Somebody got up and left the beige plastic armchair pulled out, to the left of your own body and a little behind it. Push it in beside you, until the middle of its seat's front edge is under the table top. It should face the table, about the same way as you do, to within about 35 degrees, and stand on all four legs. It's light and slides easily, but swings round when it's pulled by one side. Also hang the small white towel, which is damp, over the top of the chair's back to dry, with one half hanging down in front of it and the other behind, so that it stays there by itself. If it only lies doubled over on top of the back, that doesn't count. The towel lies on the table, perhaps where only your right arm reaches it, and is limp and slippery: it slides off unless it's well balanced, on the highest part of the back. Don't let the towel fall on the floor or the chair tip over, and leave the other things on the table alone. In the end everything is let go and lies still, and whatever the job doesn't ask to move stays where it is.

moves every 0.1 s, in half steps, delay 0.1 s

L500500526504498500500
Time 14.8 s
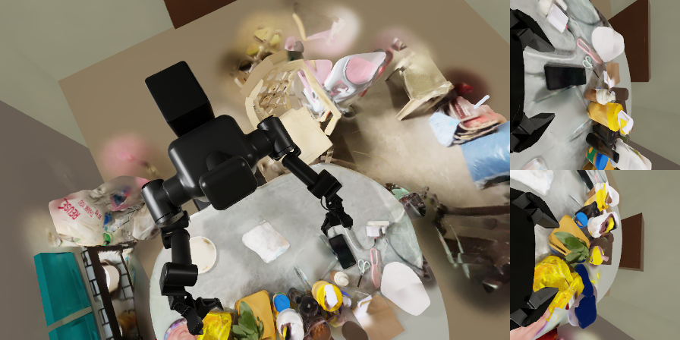C575 R461791164560559446433501426107e414788265 L602824248523559422404499471107e529788350

L503498553511494502500
L505498595520490503500
L504496620523488505500e506476581
L504496631524486503500e508470590
L507496638528486501500
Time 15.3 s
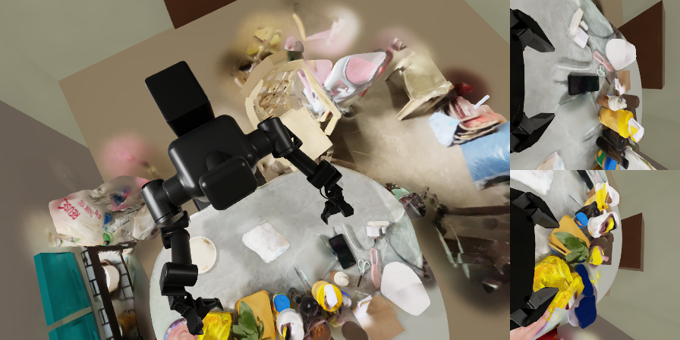C575 R461791164560559446433501426107e414788265 L603823271527571435407501462107e528785361

L502498635526486504500
L501496632526486504500
L492500631526486504500
L484504629526488504500
L468512628525490508500
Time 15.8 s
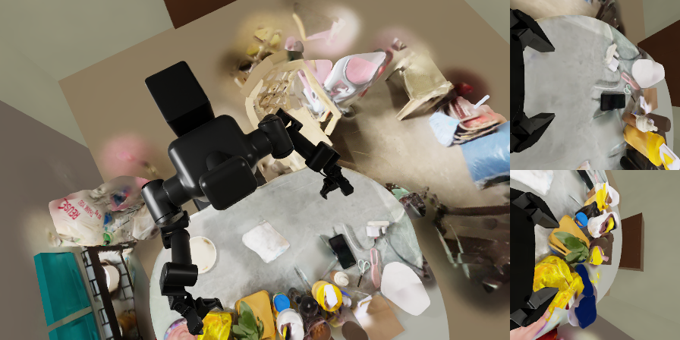C575 R461791164560559446433501426107e414788265 L602823304531585456413507452107e525777377

L458516626524492510500
L448520623524492510500
L442524622523492512500
L438526619523492512500
L439524622523492512500
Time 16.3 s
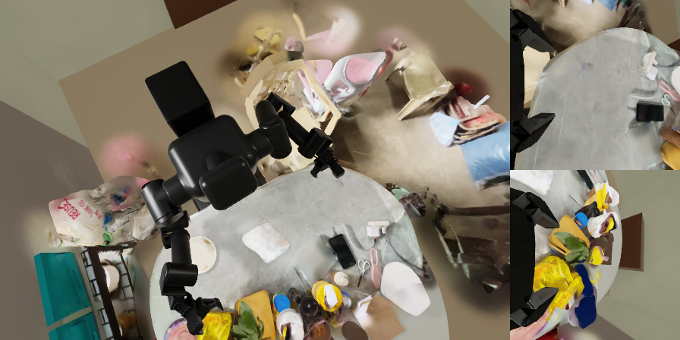C575 R461791164560559446433501426107e414788265 L590828334525594477416509447107e515765391

L438524619523492512500e453434546
L437524621524492510500e456432541
L436524620524494510500
L429526616525492513500
L417536604518494513500
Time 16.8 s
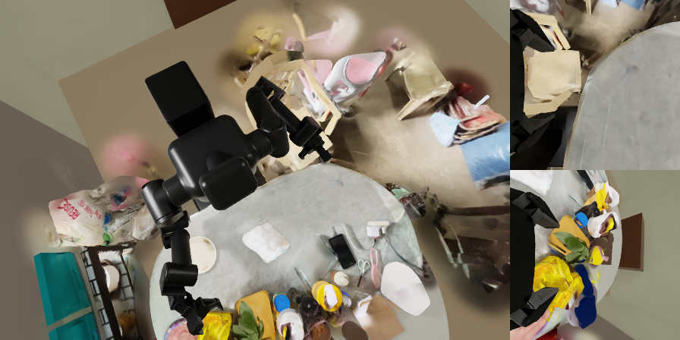C575 R461791164560559446433501426107e414788265 L574834363517599498418513444107e502750399

L404544587509496515500
L390550573506496518500
L386552559501498517500e460438511
L391566548499498516500e481450512
L398574548502500515500
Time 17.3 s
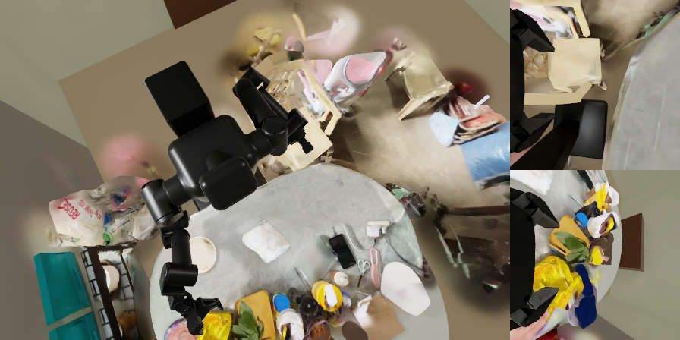C575 R461791164560559446433501426107e414788265 L552846377506600500418504443107e492740401

L427584523501500510500
L457590509
L479582492e535536500
L487570490e546530505
L495550497
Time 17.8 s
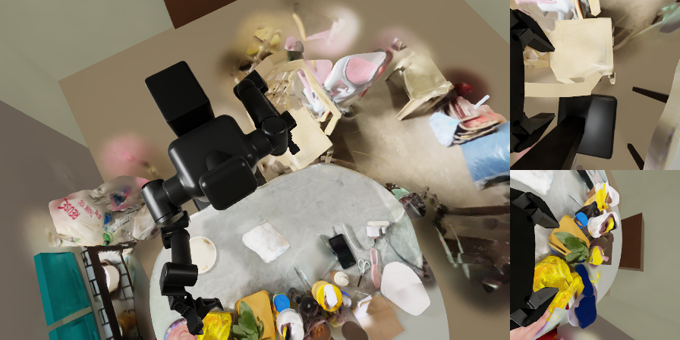C575 R461791164560559446433501426107e414788265 L538866381501600500418501442107e493743401

L494538494
L499520494e521508504
L501506498e519498507
hold
L498500503
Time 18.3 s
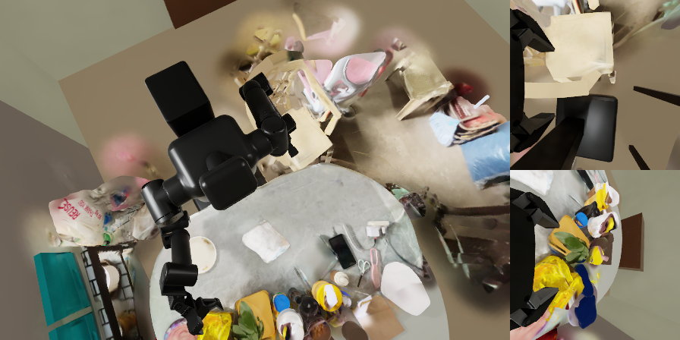C575 R461791164560559446433501426107e414788265 L538872381500600500418500443107e499746401

hold
hold
L496516495
L493530489500498500500
L493552472497496501500
L491570464497494501500e535550481
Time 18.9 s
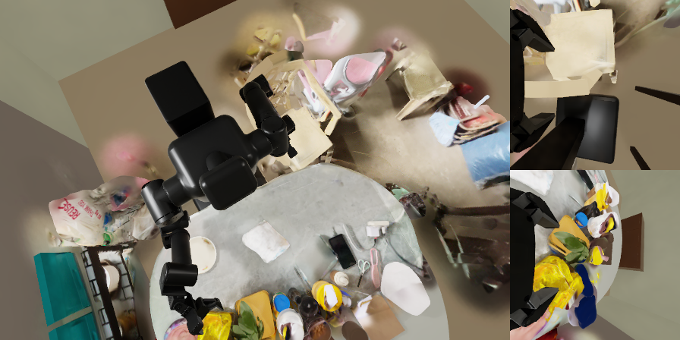C575 R461791164560559446433501426107e414788265 L536878380500600501419500442107e500750399

L493574465e543550479
L501568475
L500566481
L500564481
L489542484e524526484
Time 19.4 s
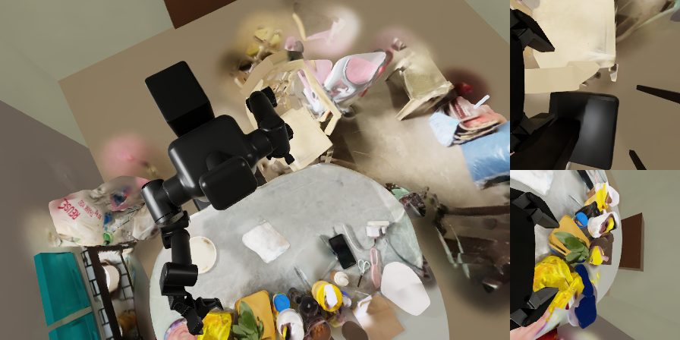C575 R461791164560559446433501426107e414788265 L535896375500600500419500441107e506760394

L478520482e518508497
L475506492
L470502491
L461500490
L455500489500502500500e500492507
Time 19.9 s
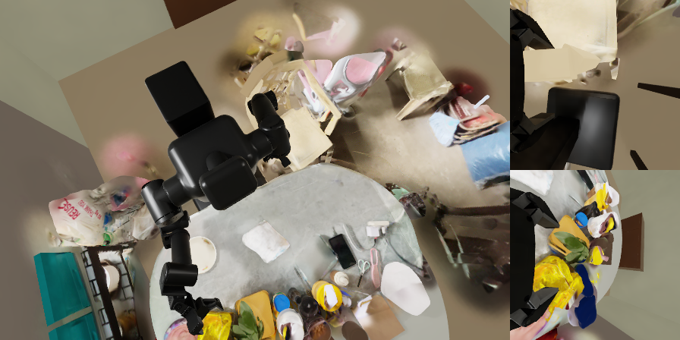C575 R461791164560559446433501426107e414788265 L529898373501600500419501441107e507763393

L446500485499504502500e506492509
L440500487500508504500
L449500487498504503500
L456500487498502503500
L463500491e507496504
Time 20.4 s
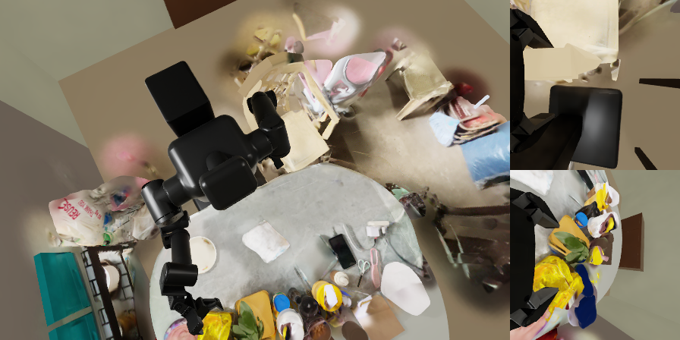C575 R461791164560559446433501426107e414788265 L519898371501600501417501444107e507761393

L469500490e513498506
L480500495
L488500497
L489500495
L489500495
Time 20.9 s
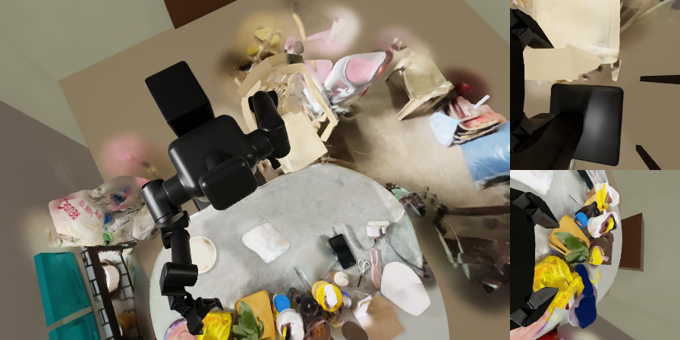C575 R461791164560559446433501426107e414788265 L517898370501600501417501444107e508759395

L490500496
L490500496
L490500496
L490500496
L497482501
L507462504
L517436510
L526418516
L532398536503492495500
L537386551506484494500
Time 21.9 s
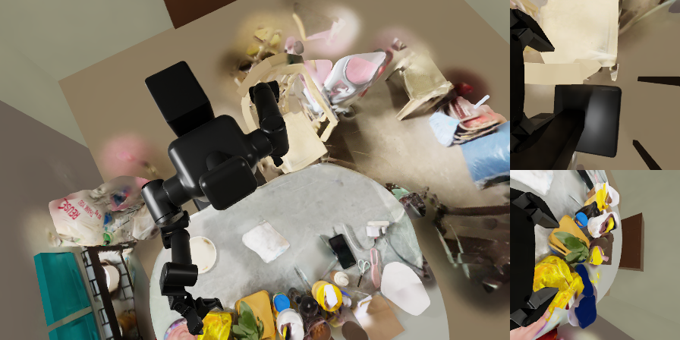C575 R461791164560559446433501426107e414788265 L520881372500600499419500441107e508746402

L536382564509480494500e497388540
L537382565507480493500e496384533
L537388574507476493500
L536392583511470490500
L535400592514460485500
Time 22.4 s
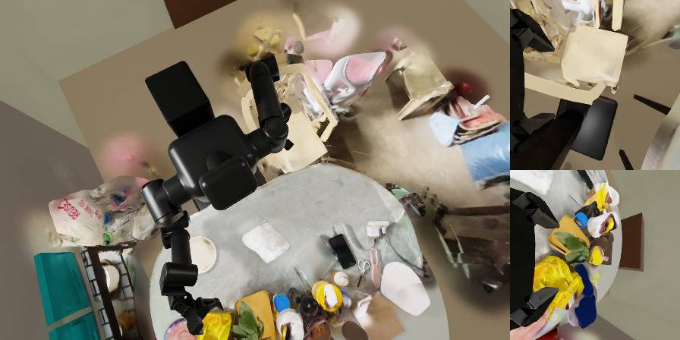C575 R461791164560559446433501426107e414788265 L529853388505600506435507425107e504720409

L536404597514454481500
L535408604514452481500e469408486
L536410606514452481500e486412484
L534410610516456482500
L532410609516454482500
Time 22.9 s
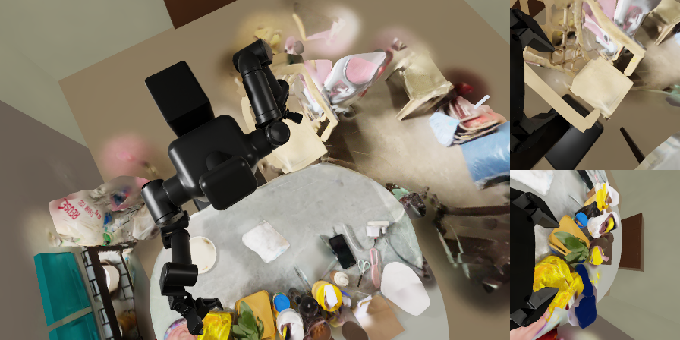C575 R461791164560559446433501426107e414788265 L537830411515597520476523406107e495700405

L533414611517454480500e488442478
L533418614515454479500e503446483
L525428621514460481500
L524434625515466479500
L521442623515466476500
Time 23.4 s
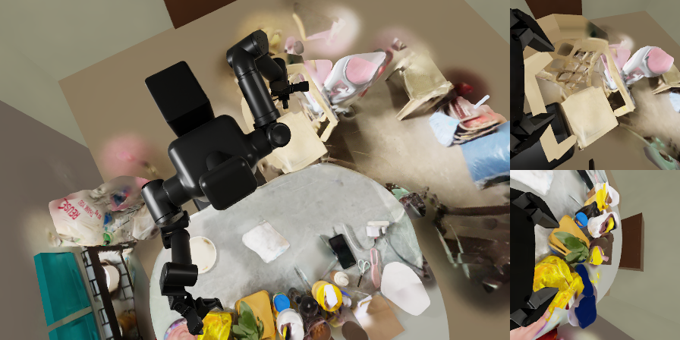C575 R461791164560559446433501426107e414788265 L543812440520590538520534408107e491690401

L521444623515464476500e516486501
L518448624514464478500e526490507
L513450628516466482500
L501464628514474485500
L494478625513484487500
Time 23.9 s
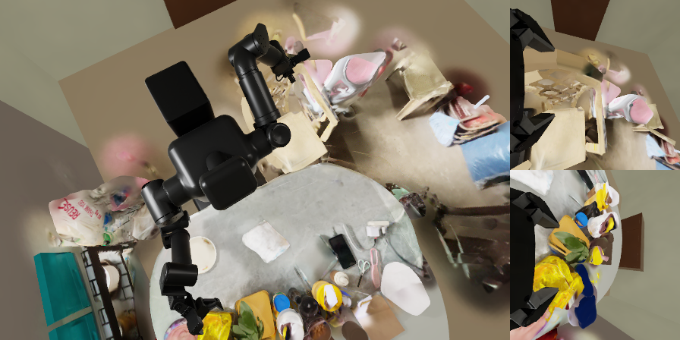C575 R461791164560559446433501426107e414788265 L546799472521581555553538424107e494690402

L475496621510496495500e536528522
L463510618511506502500e545534525
L457516600509506508500
L461520582506504506500
L478516559505504503500
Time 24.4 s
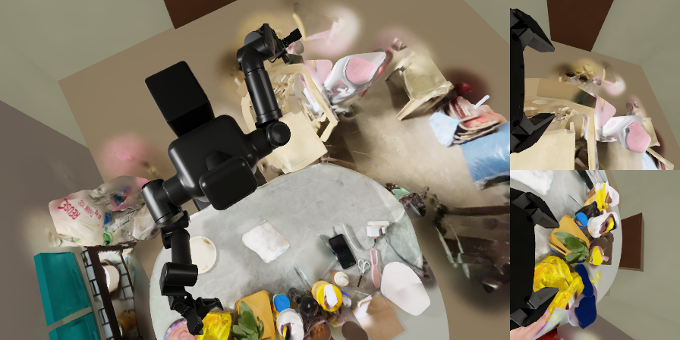C575 R461791164560559446433501426107e414788265 L537800500522576561552544427107e500699407

L484514542504504500500
L496510518
L500506504e514502504
L506504499e515496502
hold
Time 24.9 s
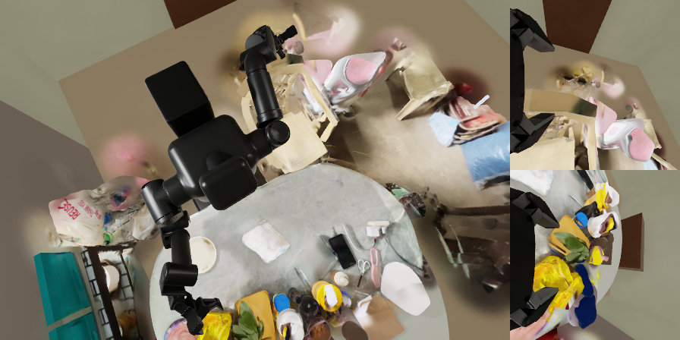C575 R461791164560559446433501426107e414788265 L534802505523575562551545427107e502704408

hold
L504498500
hold
hold
L501518498500504500485
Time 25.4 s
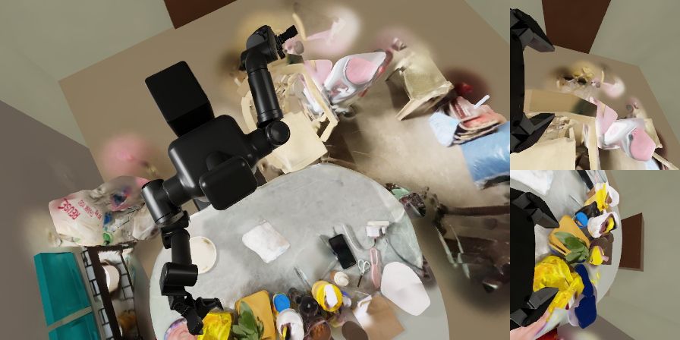C575 R461791164560559446433501426107e414788265 L534802505523575562551545427107e503705409

L501538494500508500485
L501574487497512501489
L503596483497518501500
L502600489498510499500
L499594497
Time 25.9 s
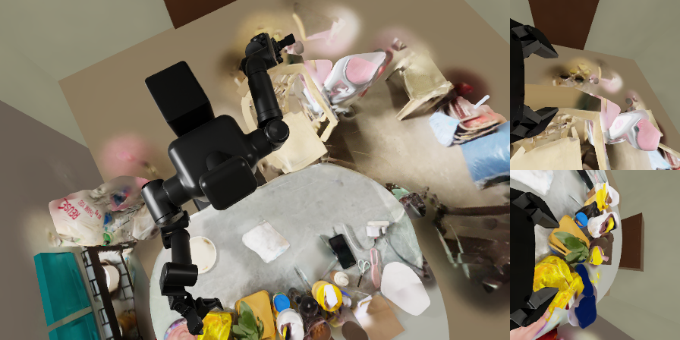C575 R461791164560559446433501426107e414788265 L534817505529575560542546422092e504718409

L504586500
L503586502
L511566490
L518546478
L524520477
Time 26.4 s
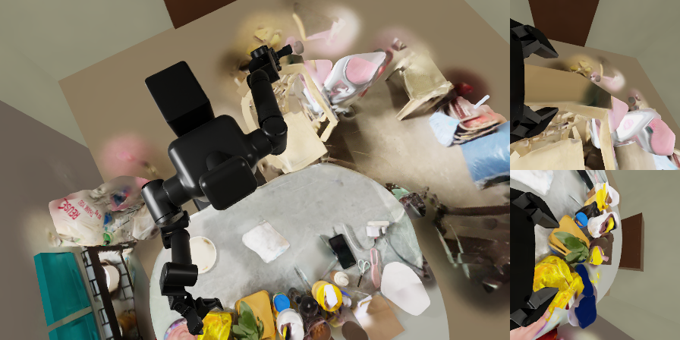C575 R461791164560559446433501426107e414788265 L535833505529575560543546422093e507734407

L524508472
L527500467
L533500462
L547506447497504501500e510460511
L553506436496506500500e515460509
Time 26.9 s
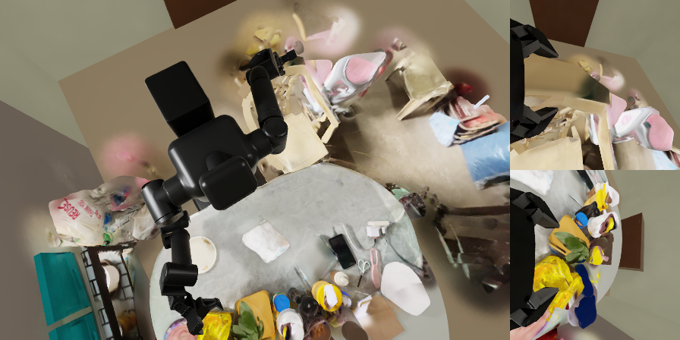C575 R461791164560559446433501426107e414788265 L540833499528574561544547423093e507730408

L560508429496510500500
L557510430496508500500
L557510430496506500500
L558508428496506500500
L558508428496506500500
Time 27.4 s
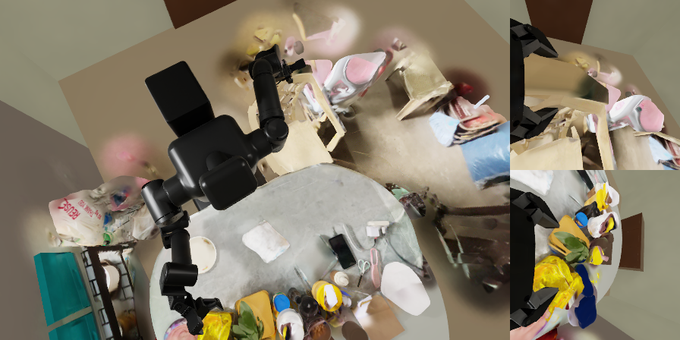C575 R461791164560559446433501426107e414788265 L553833483530574560540547422094e510721410

L558508428497506498500
L558508428497506498500
L558510428496508500500
L551510435496508500500
L546508441496506500500
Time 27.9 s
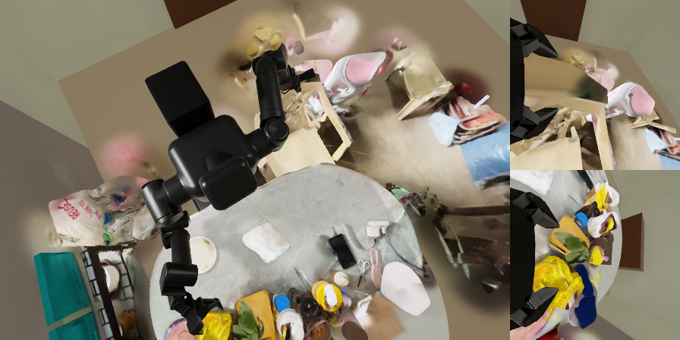C575 R461791164560559446433501426107e414788265 L564833471532574559538548421094e513717411

L534508453
L530508459496504500500e500504500
L518508474e496506500
L514506481
L508508484
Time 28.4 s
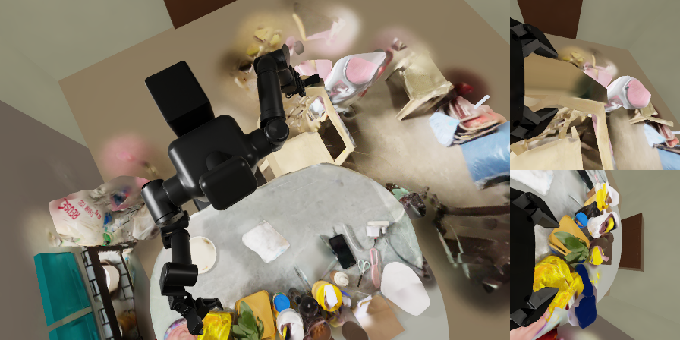C575 R461791164560559446433501426107e414788265 L569833465533574558536547420094e515717411

L508508484
L508508484
L508508484
L508508484
L508508484
L499484494498500499512
L488458504500500500512
L483418508502500501509
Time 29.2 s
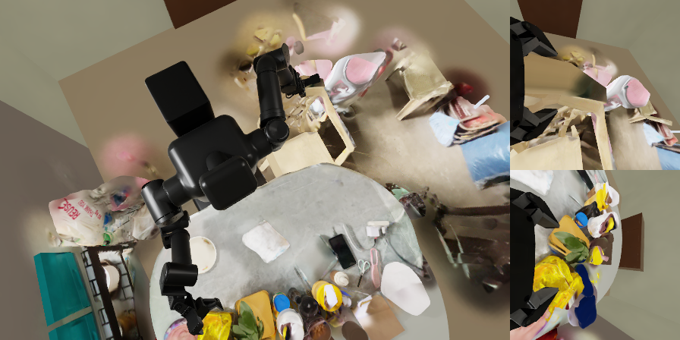C575 R461791164560559446433501426107e414788265 L569830464533575558536546419103e514711410

L480390506
L508374484498500499500
L529370461498500496500
L562410425489500487500
L578452400480496479500
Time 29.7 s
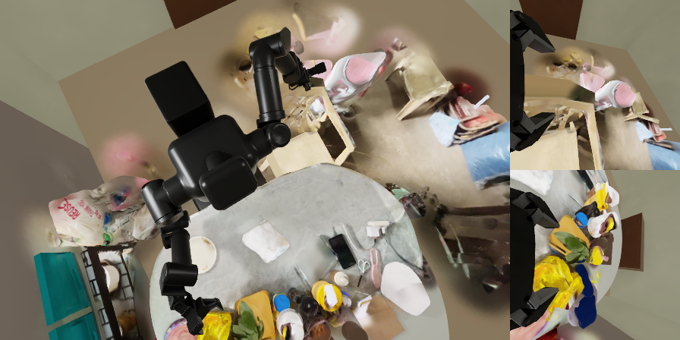C575 R461791164560559446433501426107e414788265 L574803456536576555539541418106e510692407

L586484379478502475500
L584494375482508475500
L576512368490520478500
L573522366496530479500
L564534361497532482500
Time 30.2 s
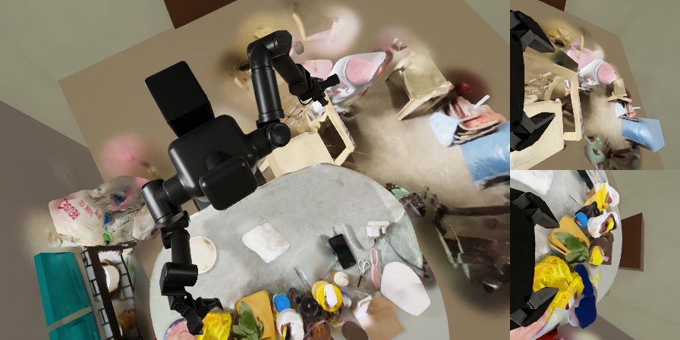C575 R461791164560559446433501426107e414788265 L595802425557571540534524409106e511696408

L564534361497532482500
L562534357495530481500
L562532357497530482500
L550528353496534488500
L541522349496538491500
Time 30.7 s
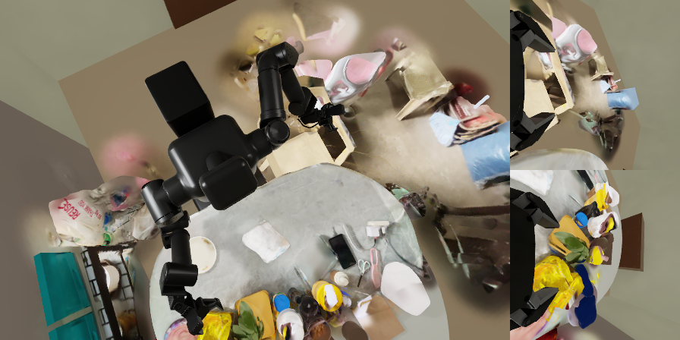C575 R461791164560559446433501426107e414788265 L610809390577560520509521403106e520711411

L525516349499540502500e549540497
L512514346498542511500e555524494
L512500343496542510500
L507500343498544511500
L506502342500544512500
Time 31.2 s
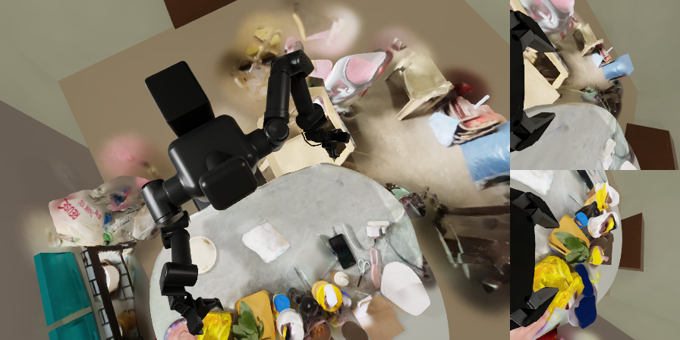C575 R461791164560559446433501426107e414788265 L614812352575566491471520406106e536718408

L505502343501544510500e582524473
L504500341499544509500e582530466
L506496342496544510500
L493498343498546511500
L480500349503546511500
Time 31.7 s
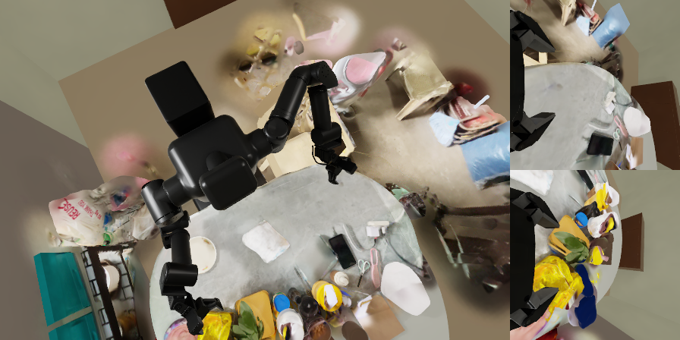C575 R461791164560559446433501426107e414788265 L613814313558574465435515425106e559722397

L456502361514548511500
L440502372523550512500e597504407
L424504376526552511500e594498389
L418500377524552510500
L412502380526552511500
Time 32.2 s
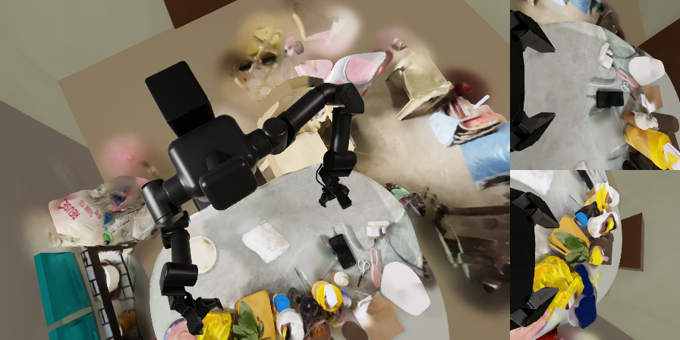C575 R461791164560559446433501426107e414788265 L597817285532587462410515459106e581722375

L411506382526552511500
L409508385526554511500
L404512392527554510500
L403514403522556502500
L401520413518558497500
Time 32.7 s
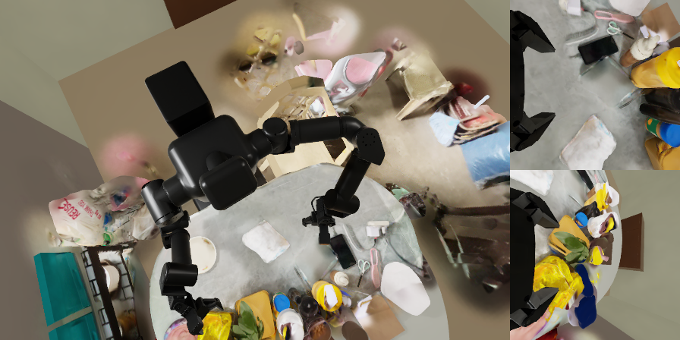C575 R461791164560559446433501426107e414788265 L571820255505597477401508513106e592714326

L398526426518558497500
L394526428517558496500
L393526430517558496500
L391526429518558497500
L407524438514548497500
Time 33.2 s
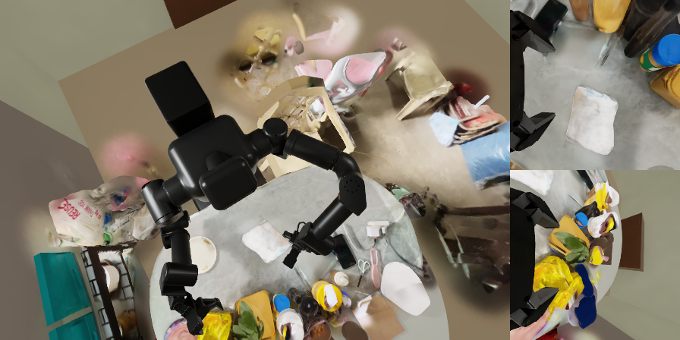C575 R461791164560559446433501426107e414788265 L544826237499600493422503562106e578713290

L419520448511540497500
L444516465509530496500
L459512475507522497500
L481508488504512498500
L493504496e497512498
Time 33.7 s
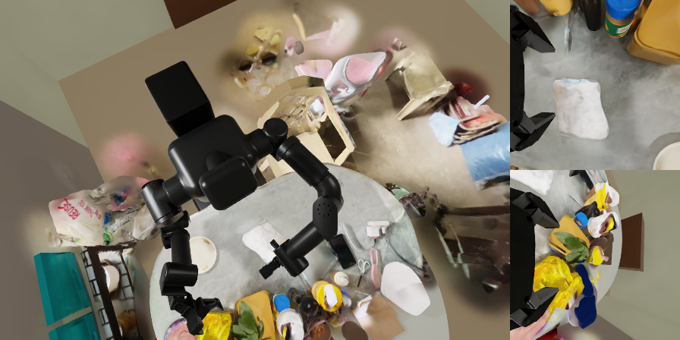C575 R461791164560559446433501426107e414788265 L531829228500600500439500579106e563715274

Le505512503
hold
hold
hold
hold
L501530498500498500460
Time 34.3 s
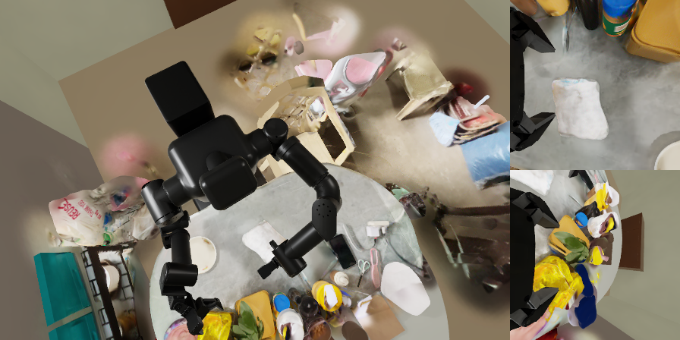C575 R461791164560559446433501426107e414788265 L531829228500600500440500580106e562718273

L499558497500498500460
L496576502502500501460
L494576501502500501473e485574502
L495560504503498499485e490566505
L486548508503496502493
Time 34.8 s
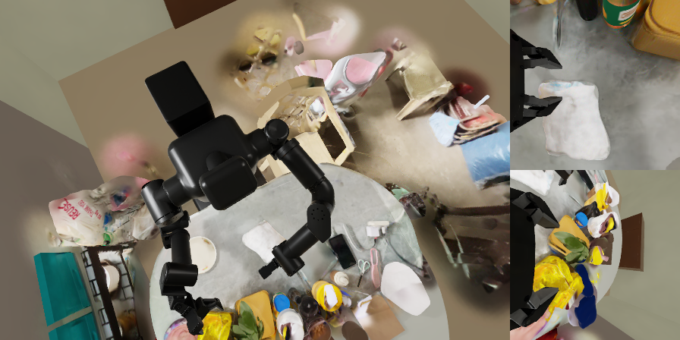C575 R461791164560559446433501426107e414788265 L531845226500600500438501579052e559728273

L492524502
L494508501
hold
hold
L497506501
L499510502
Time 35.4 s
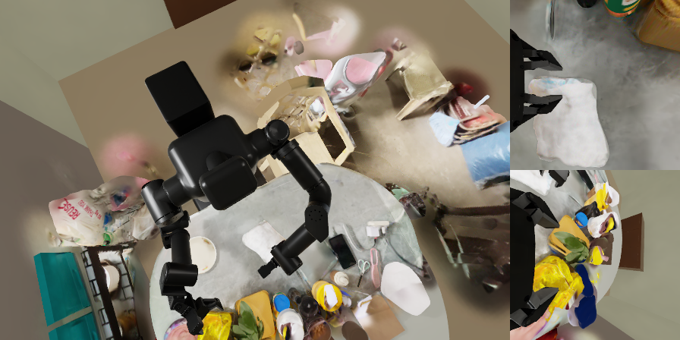C575 R461791164560559446433501426107e414788265 L531848226500600500438500578050e558733273

L499514502
L499514502e504524509
L497514501e503526511
L493514503
L499514502
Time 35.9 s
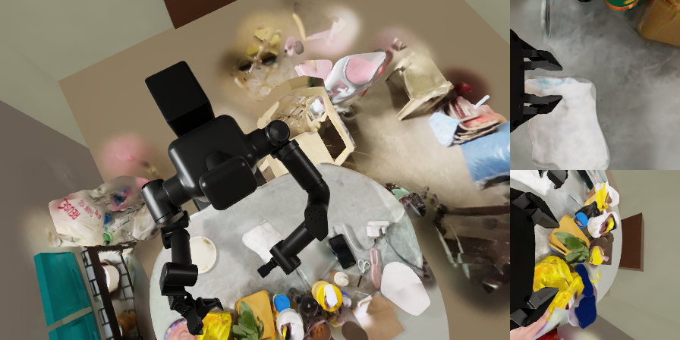C575 R461791164560559446433501426107e414788265 L530851227500600500438500578050e558736274

L500500500
L500500500
L500498500
L500496500
L502494501
L502496501
L502496497
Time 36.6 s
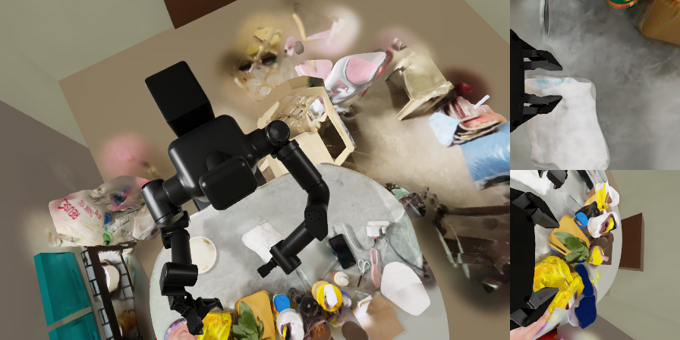C575 R461791164560559446433501426107e414788265 L530851227500600500438499579050e558737274

L502498497
L502498497
L501498498500500500460
L501500498500500500460
L503504499500500500462
L499506506502500501478
